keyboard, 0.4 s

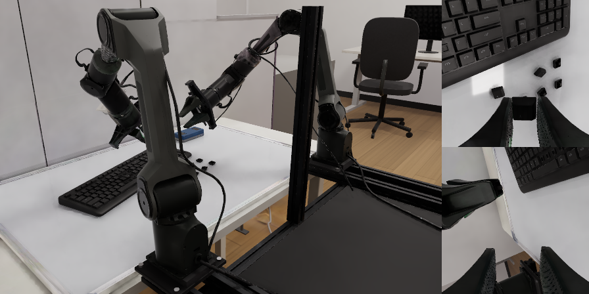R -102 311 1014, -63 41 -66, 41 90 17, 30. L -208 334 940, 30 79 54, 47 -61 64, 15. Camera 480, 0 36 93, 100 0 0

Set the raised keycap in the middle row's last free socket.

R> d15 f18 w10 i14 e5 l4 L> a24 f24 w5 k12 q4 j5 x15
